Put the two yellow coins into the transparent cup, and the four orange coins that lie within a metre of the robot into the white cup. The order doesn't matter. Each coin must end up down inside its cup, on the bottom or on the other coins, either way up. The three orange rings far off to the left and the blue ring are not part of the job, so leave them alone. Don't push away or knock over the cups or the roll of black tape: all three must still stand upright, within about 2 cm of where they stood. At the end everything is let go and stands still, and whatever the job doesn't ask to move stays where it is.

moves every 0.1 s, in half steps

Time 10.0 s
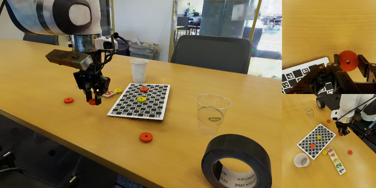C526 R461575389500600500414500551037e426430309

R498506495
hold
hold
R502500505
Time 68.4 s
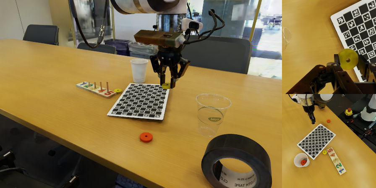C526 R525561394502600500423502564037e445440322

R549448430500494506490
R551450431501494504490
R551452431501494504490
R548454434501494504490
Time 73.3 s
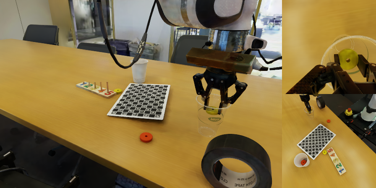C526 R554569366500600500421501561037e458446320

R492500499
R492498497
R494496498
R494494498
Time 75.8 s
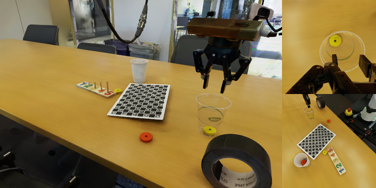C526 R552552366500600502420499560043e452440315

R510504497496504501500
R508502503
R505502504
R502500505
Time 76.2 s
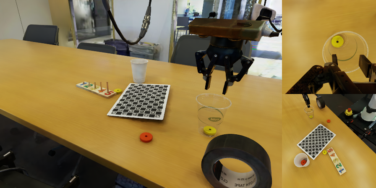C526 R553552365500600500421500561043e453441315

hold
hold
hold
hold
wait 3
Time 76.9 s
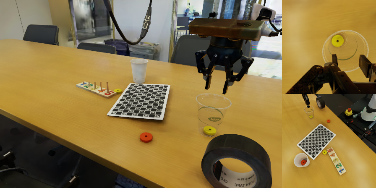C526 R553553366500600500421500562043e453441316

R490484499500500500540
R484470497500500500540
R468466495500500500540
R452464492500500500533
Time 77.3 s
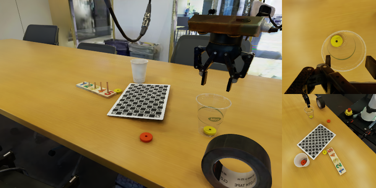C526 R552550366500600499421500562068e452440315

R429480486501500498524
R405498480501500498515
R398510477503500499507
R395520479
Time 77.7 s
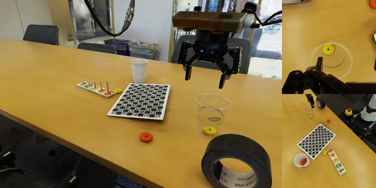C526 R542550364498600498421500562088e446436311

R396526477
R394530476
R417522482
R419524485504500495500
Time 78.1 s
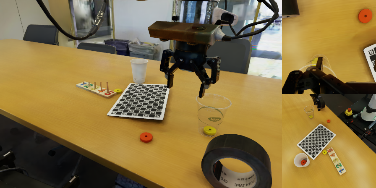C526 R529555362498600498421500562088e440433307

R416530486504500495500
R410538486504500495500
R425528489506498496500
R427534490506498496500
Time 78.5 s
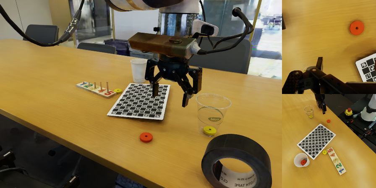C526 R519561360498600498421500562088e437431305

R430540488506500496500
R428548488506500496500
R430562488504500495500
R437568491504500495500
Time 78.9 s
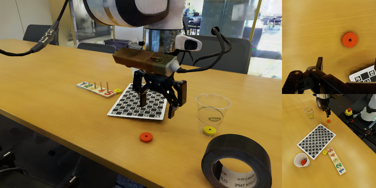C526 R510569358498600498421500561088e436431304

R453554494504500495500
R469554498
R483552500
R489550502
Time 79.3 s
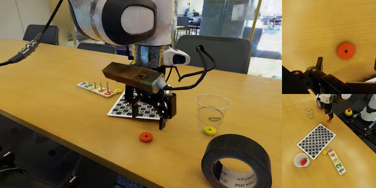C526 R506577357499600498421500561088e437432306

R492544504
R494538506
R495532509
R495528509
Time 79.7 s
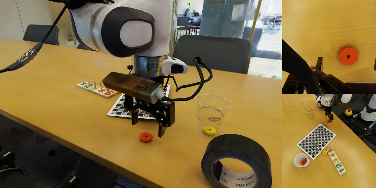C526 R506582356500600497421501561088e439433309

R495526509
R495524509
R495524509
R495520507
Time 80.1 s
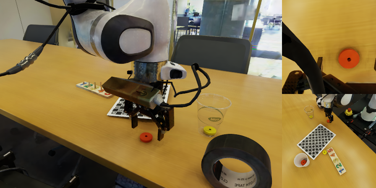C526 R505585357500600497421501562088e441434311

R495516507
R497510508
R497506508
R497502508506500500500
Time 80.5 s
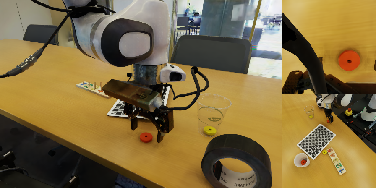C526 R505586357500600497421501562088e442435312

R497502508506500500500
R497502508506498500500
R499502504
hold
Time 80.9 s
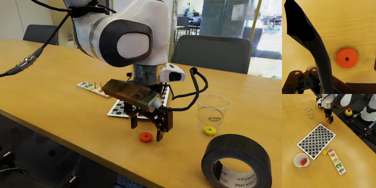C526 R505586358500600500421500562088e442435312

R499502496
R499502496
hold
hold
